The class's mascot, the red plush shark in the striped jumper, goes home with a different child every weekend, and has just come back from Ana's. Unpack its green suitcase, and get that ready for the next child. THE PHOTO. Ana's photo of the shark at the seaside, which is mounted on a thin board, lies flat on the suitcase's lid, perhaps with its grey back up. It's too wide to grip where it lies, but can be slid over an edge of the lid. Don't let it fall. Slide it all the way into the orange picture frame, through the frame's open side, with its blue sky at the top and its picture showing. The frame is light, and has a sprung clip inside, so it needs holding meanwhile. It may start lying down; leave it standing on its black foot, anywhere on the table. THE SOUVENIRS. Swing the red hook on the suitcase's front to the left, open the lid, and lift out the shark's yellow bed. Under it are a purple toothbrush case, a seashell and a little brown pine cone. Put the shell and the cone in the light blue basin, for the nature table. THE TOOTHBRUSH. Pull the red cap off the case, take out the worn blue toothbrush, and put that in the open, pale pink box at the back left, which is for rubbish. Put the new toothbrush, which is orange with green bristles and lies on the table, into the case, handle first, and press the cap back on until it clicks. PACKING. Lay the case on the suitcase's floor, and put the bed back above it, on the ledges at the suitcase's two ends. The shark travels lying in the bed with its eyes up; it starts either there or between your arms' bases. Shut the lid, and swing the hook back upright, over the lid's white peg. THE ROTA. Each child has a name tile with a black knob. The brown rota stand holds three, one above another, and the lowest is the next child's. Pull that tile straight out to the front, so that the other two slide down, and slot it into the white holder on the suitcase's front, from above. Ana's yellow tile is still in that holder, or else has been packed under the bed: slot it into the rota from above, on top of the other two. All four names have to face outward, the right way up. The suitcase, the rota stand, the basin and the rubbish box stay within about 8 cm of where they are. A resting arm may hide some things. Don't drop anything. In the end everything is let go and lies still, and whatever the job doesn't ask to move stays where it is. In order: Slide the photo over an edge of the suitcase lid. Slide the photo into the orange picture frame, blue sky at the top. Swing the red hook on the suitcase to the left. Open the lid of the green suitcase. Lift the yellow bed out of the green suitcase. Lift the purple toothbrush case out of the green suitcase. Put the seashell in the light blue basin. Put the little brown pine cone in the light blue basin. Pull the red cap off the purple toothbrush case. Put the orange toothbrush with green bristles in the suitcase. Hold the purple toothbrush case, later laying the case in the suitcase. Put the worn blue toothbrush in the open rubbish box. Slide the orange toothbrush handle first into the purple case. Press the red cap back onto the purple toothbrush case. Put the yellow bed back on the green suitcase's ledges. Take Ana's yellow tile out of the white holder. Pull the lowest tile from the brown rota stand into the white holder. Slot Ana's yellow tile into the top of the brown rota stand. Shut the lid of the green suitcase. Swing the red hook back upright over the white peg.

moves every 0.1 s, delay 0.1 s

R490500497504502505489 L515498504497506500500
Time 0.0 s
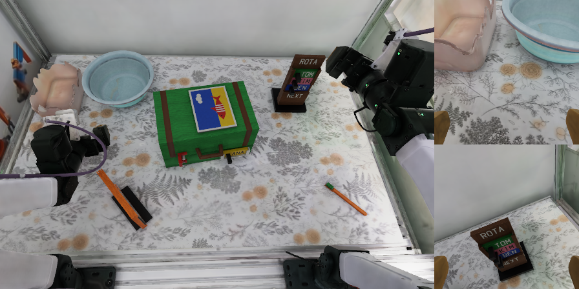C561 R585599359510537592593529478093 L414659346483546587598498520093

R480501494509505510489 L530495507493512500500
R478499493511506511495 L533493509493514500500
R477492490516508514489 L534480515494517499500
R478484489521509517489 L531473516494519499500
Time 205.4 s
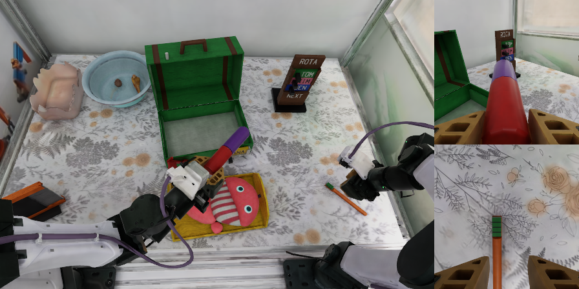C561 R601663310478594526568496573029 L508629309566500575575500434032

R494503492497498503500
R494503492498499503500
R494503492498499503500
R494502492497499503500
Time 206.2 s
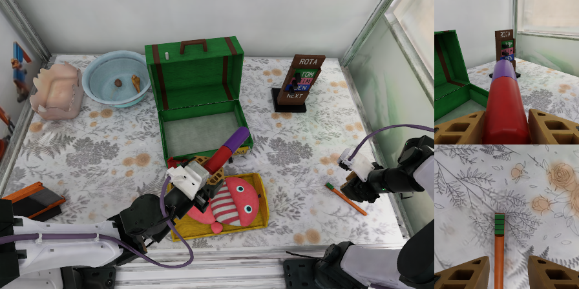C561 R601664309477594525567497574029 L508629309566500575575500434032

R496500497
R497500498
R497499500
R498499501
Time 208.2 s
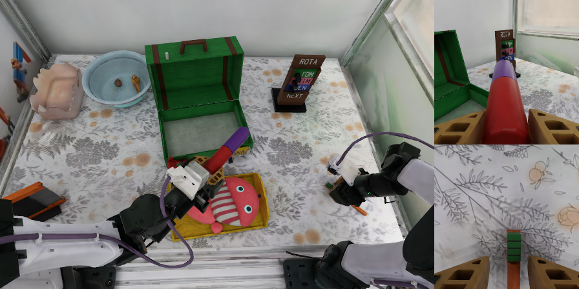C561 R597674309474594522568502573029 L508629309566500575575500434032

R502506506502500497500
R503504507503500497500
R504502507503500497500
R504502506502500497500
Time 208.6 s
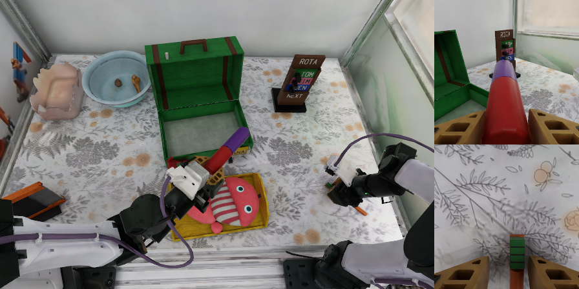C561 R596675309473594522568502573029 L508629309566500575575500434032

R504502506502500498500
R504502506502500498500
R503502505
R502501504
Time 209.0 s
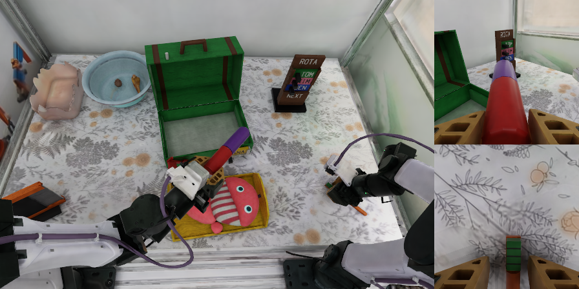C561 R596675310474594522568501573029 L508629309566500575575500434032

R501501502
hold
hold
hold
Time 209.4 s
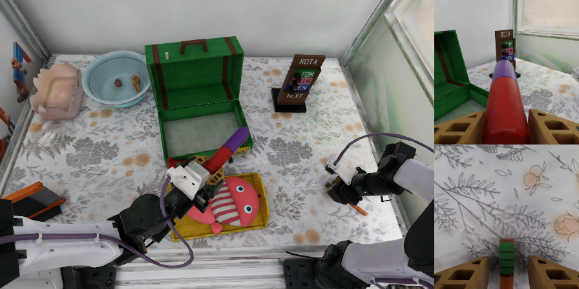C561 R597675311475594524568499573029 L508629309566500575575500434032

hold
R500500499499500499471
R501500499499500499471
R501500499499500499490
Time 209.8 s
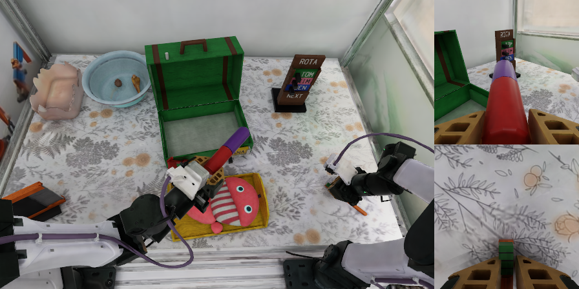C561 R597675311475594524568500573010 L508629309566500575575500434032

R502500499500500499491
R501500499500500499491
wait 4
R503495501
R504491503501500498490
R500475498499501500490
R496460493496502502490
R488450505497498503490
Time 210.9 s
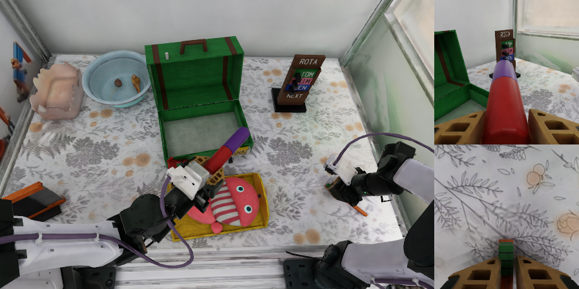C561 R596674310475594523568500573010 L508629309566500575575500434032

R480450518499494504490
R469462523498490505490
R464473522496488506490
R463479522495488506490
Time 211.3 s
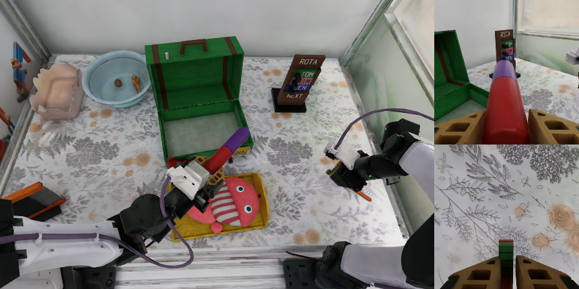C561 R591661317474594522561499579010 L508629309566500575575500434032

R472486517495491506490
R472486518496491506490
R469485520497490505490
R464482525497488505490
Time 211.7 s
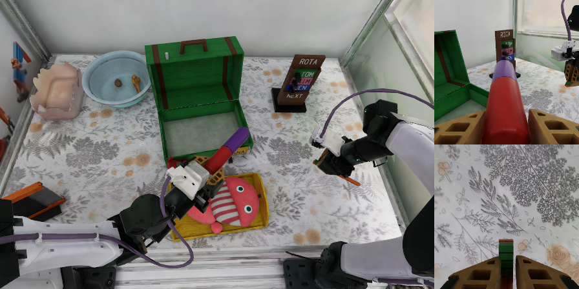C561 R582658323470594515550503586010 L508629309566500575575500434032

R470484519498491505490
R471485518497492505490
R467487517496491505490
R462485523496489505490
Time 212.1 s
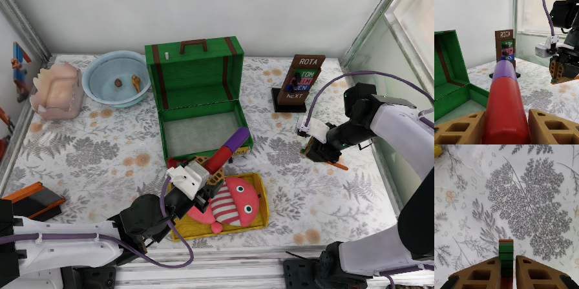C561 R573655330468594510539503592010 L508629309566500575575500434032

R468487517497491505490
R469487515497491505490
R466488514496490505490
R460487520496488505490
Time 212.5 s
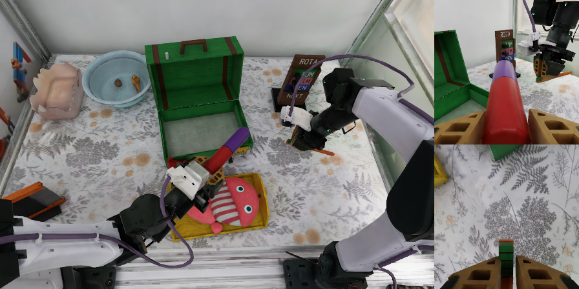C561 R563653337467594506528504596010 L508629309566500575575500434032

R466489514497490505490
R467489511497491504490
R465490510497490504490
R459489517497487504490
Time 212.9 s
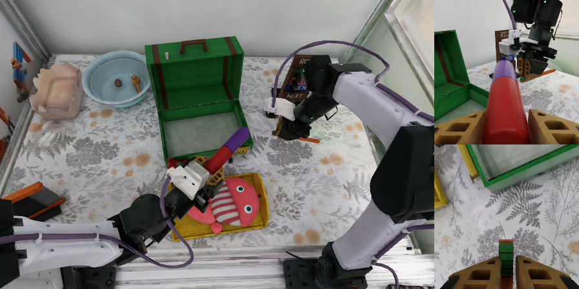C561 R553651343466594502517504598010 L508629309566500575575500434032

R466492512497489504490
R467494509497489503490
R465495507497489502490
R459494512498487501490
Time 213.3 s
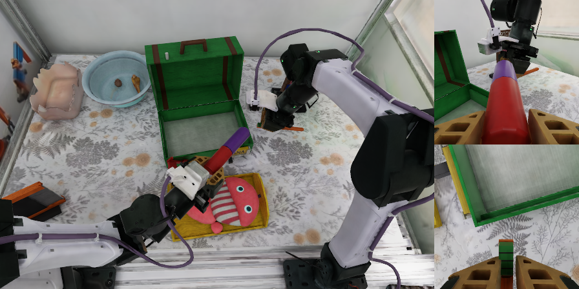C561 R542650349466594499506504600010 L508629309566500575575500434032

R467496507498489501490
R468499504498489500490
R468500502498489500490
R462501507500488499490
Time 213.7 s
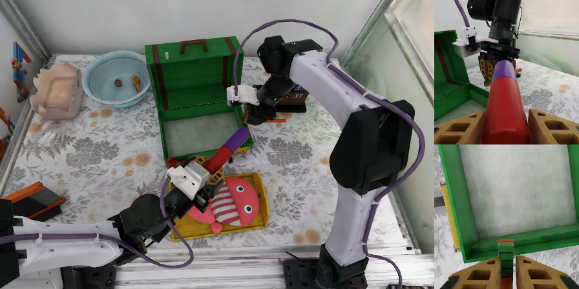C561 R530649352466594496495502600010 L508629309566500575575500434032

R470501503500490499490
R469503500500490499490
R468504499500490499490
R461505503502489500490
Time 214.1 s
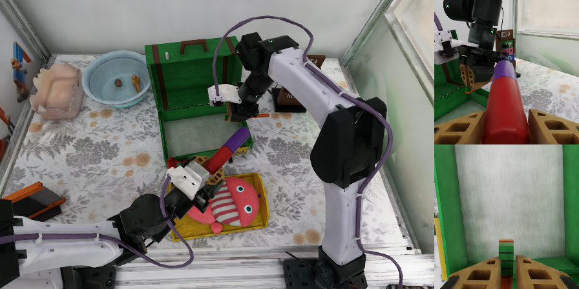C561 R519650354466594495485500599010 L508629309566500575575500434032

R467506501501490500490
R466509499502490501490
R466512500503491501490
R461514503504490502490
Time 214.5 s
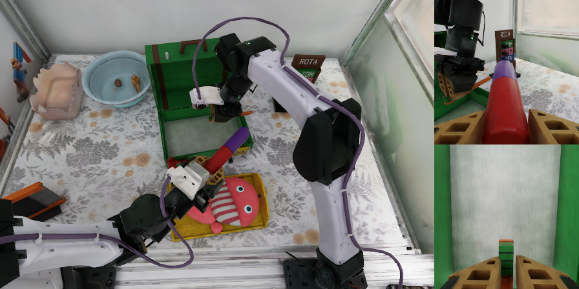C561 R507652354466594495476497597010 L508629309566500575575500434032

R464512506505491503490
R475521506504494502490
R488528505502496501490
R494533504
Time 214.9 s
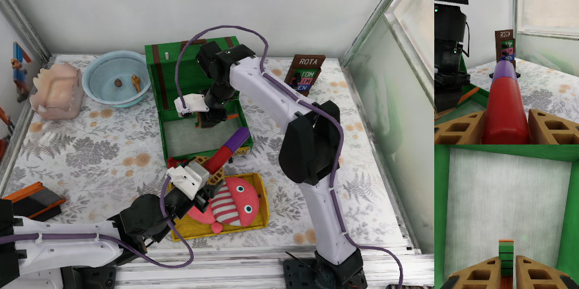C561 R498657352466594493469495595010 L508629309566500575575500434032

R498536502500498500490
R499532503500498500490
R498525505
R498521505501499501490
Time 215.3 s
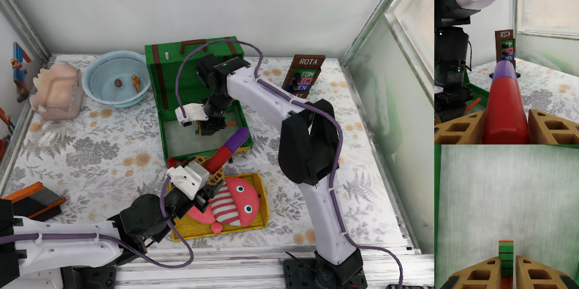C561 R498665351467594492468497595010 L508629309566500575575500434032

R499520503500499500490
R499518503
R499517503
R500518501498500500490
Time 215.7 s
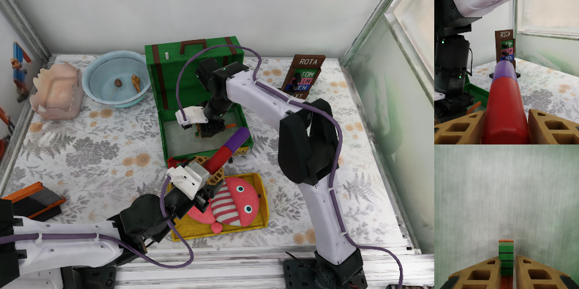C561 R498668351467594493468496595010 L508629309566500575575500434032

R500519499496501500490
R499518499496501501490
R499516499496501501490
R498513499497501501490
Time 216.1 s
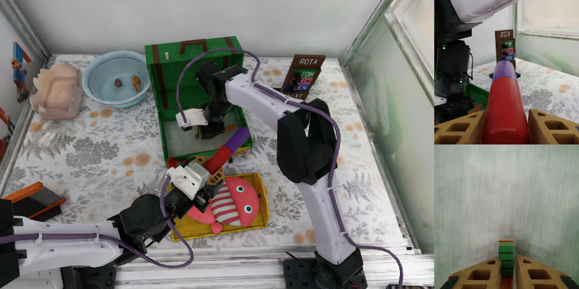C561 R499671350468594492468498595010 L508629309566500575575500434032

R497510499497501501490
R497509499
R498509500
R498509500
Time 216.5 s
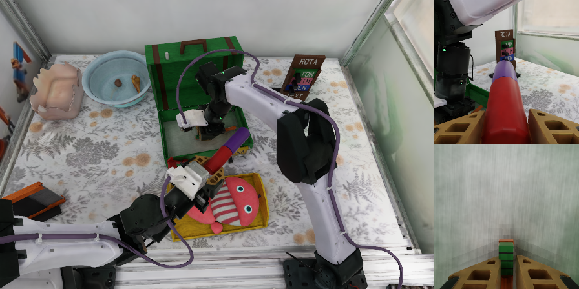C561 R499671350468594491469498595010 L508629309566500575575500434032

R497507500
R496503500
R496498501
R496496502
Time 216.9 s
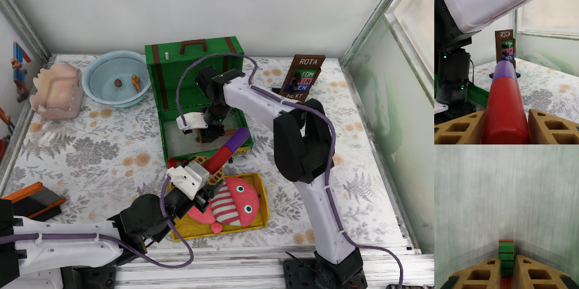C561 R499674350469594489469501595010 L508629309566500575575500434032

R497497501
R498497502
R498497502
R499497502
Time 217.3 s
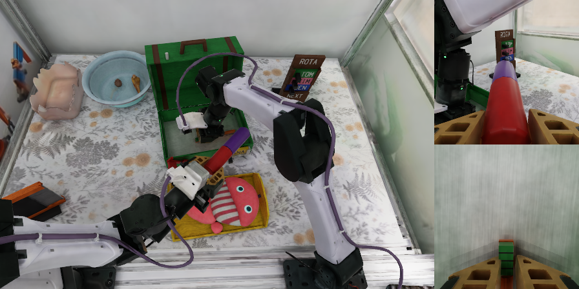C561 R498674350468594489469501595010 L508629309566500575575500434032

R499498502
hold
hold
hold
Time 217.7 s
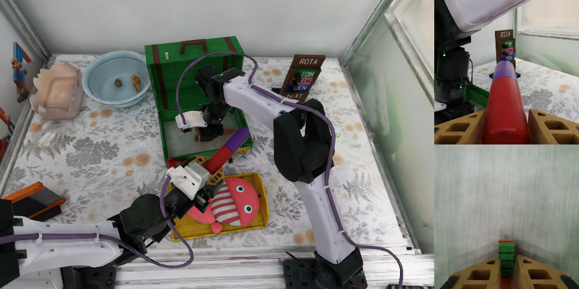C561 R498673350467594489469500595010 L508629309566500575575500434032

hold
hold
R501501500500500500516
R501500500500500500516
R500500500500500500513
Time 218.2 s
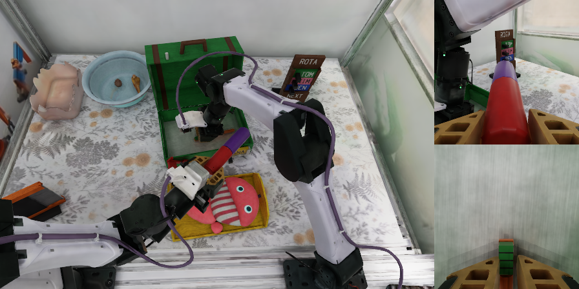C561 R498673350467594489469500595019 L508629309566500575575500434032

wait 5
R499489501502500501500
R498478503504500502500
R502461496501499501500
R506444490499499499500
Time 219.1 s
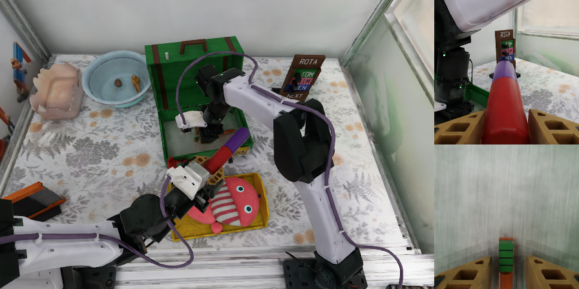C561 R498673350467594490469500595025 L508629309566500575575500434032

R503429492502497502500
R500424492504496504500
R502420488508494506506
R504415483511493509506
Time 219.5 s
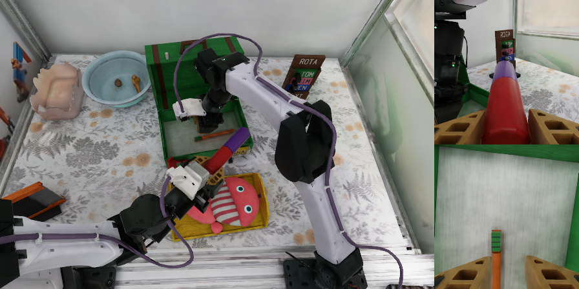C561 R496660353464593492468496595026 L508629309566500575575500434032

R506431482509494507509
R510431480511493507506
R515436476512492506500
R523437468512490505506
